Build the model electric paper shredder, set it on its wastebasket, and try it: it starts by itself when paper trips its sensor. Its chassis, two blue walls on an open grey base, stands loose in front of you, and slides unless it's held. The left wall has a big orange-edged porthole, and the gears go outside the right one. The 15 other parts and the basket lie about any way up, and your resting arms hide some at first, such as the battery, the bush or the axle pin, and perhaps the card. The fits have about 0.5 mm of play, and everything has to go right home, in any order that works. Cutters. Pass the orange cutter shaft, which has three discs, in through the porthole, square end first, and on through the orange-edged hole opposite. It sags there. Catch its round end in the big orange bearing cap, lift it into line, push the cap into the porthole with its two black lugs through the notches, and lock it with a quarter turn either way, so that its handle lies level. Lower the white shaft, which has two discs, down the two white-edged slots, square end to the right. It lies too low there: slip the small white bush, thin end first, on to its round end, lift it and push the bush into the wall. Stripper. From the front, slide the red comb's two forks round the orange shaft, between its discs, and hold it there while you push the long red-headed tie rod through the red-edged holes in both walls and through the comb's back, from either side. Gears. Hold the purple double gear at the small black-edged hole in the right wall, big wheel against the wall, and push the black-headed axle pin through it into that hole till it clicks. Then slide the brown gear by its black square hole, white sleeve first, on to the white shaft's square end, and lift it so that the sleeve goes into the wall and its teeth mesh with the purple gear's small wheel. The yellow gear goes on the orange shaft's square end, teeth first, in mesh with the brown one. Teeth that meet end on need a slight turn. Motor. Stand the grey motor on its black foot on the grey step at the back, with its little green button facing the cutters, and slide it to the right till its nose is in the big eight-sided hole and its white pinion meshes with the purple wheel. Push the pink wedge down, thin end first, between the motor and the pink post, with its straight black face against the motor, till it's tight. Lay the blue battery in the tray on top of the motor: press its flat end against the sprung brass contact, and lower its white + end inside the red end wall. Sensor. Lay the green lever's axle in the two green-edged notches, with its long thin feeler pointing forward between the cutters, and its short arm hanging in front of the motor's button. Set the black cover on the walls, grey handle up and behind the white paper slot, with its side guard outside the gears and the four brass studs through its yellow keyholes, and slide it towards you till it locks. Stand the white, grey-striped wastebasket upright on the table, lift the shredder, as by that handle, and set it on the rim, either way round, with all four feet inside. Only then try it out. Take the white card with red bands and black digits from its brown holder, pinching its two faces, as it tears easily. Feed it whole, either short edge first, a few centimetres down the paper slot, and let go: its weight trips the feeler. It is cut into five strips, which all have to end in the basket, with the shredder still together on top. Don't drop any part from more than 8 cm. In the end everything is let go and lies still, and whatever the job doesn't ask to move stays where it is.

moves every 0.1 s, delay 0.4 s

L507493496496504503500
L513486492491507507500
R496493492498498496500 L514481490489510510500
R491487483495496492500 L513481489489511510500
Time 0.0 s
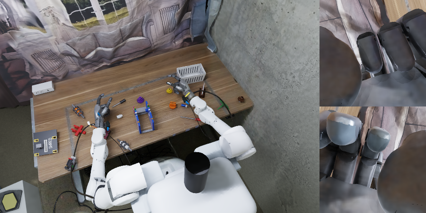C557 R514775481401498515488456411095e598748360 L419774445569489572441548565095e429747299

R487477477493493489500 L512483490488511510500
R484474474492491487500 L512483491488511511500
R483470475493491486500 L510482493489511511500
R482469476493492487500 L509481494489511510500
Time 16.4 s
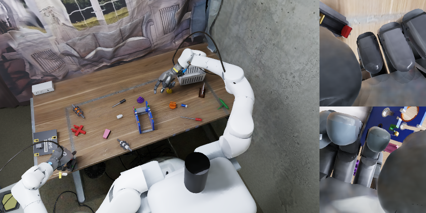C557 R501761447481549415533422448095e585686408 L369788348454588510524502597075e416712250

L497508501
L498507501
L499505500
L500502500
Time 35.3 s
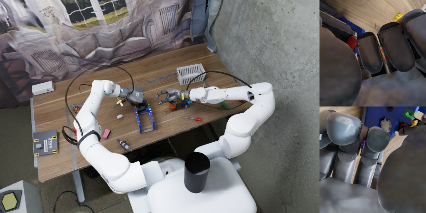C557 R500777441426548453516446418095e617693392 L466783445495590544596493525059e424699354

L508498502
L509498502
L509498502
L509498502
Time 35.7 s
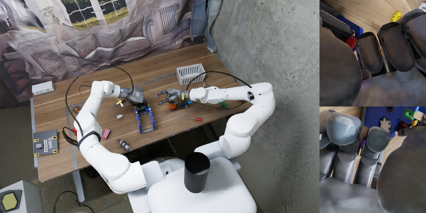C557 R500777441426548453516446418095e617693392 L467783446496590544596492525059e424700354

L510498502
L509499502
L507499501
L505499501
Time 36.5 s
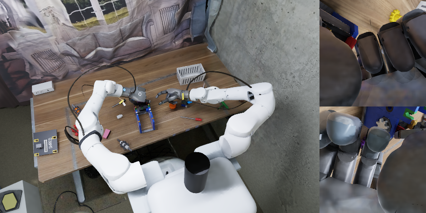C557 R500777441426548453516446418095e617693392 L470783447496590544596492525059e425700355

L504498500
L503499500
L502499500
hold
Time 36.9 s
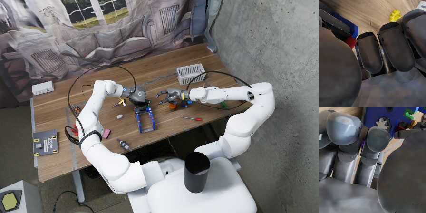C557 R500777441426548453516446418095e617693392 L470783447496589544596491525059e425700355

hold
hold
hold
L500500500500500500512
L500500500500500500512
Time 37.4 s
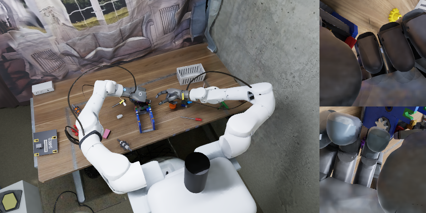C557 R500777441426548453516446418095e617693392 L471783447497589545596491525059e425700355

L499501500500500500507
L498501500
L497501500
L498501500
L497501499
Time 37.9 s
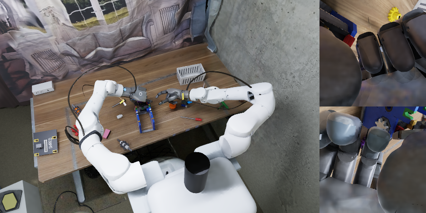C557 R500777441426548453516446418095e617693392 L471782447498589545596490525070e425700355

L495501498
L494496500
L495491503
L495483507
L494479509
L496485507
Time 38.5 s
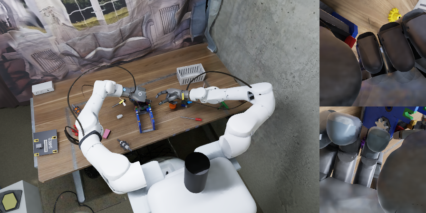C557 R500777441426548453516446418095e617693392 L470782447497590544596490525070e425700355

L498493504
hold
hold
hold
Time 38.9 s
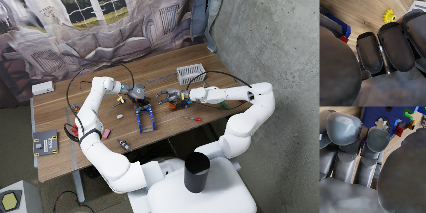C557 R500777441426548453516446418095e617693392 L468776449498589545596490525070e426697356

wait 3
L495490494500496498476
L490479489500493496476
L481477483501488494490
L477481480501484492500
L475491477500482491500
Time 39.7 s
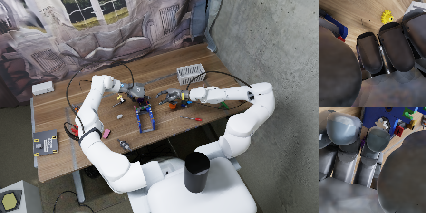C557 R500777441426548453516446418095e617693392 L469775448497590544596490527059e423697354

L476498478499482491500
L479503479499482491500
L480505479500482491500
L481508479499483491500
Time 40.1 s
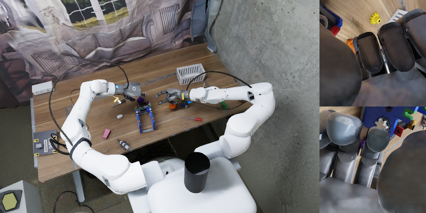C557 R500777441426548453516446418095e617693392 L463765443499589545587479545047e411700340

L482510479499483491500
L484511481499482492500
L485512480499482491500
L487513480499483491500
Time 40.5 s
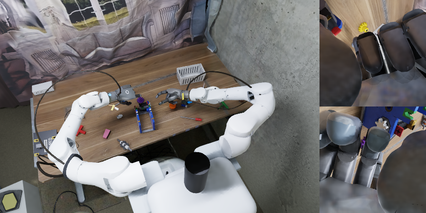C557 R500777441426548453516446418095e617693392 L456765436501590544569467564047e403705322

L486514480498483491500
L488514480498483491500
L488514481499483491500
L489514481499483491500
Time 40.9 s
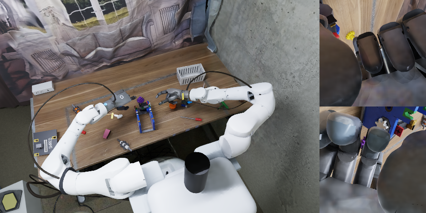C557 R500777441426548453516446418095e617693392 L451767431502589545546459579047e400707306

L490514481498483491500
L491513482499483491500
L492513482499483490500e505506478
L492515481499483490500e506509480
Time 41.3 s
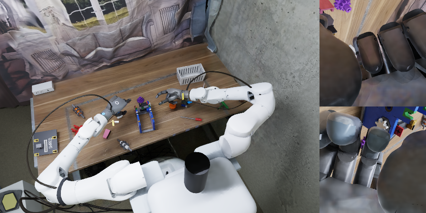C557 R500777441426548453516446418095e617693392 L445770426503589546520455587047e399707294

L492516481499483490500
L493516482498484490500
L493514483499484490500
L493512485500483490500
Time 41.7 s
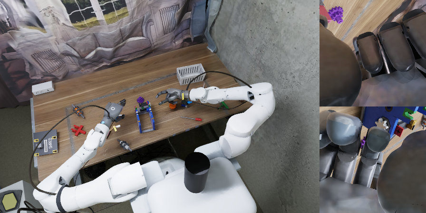C557 R500777441426548453516446418095e617693392 L440774421503589546492454588047e400708287

L494513484499483490500
L494513485499484490500
L493512485500484490500e512522488
L492512485500483490500e515525487
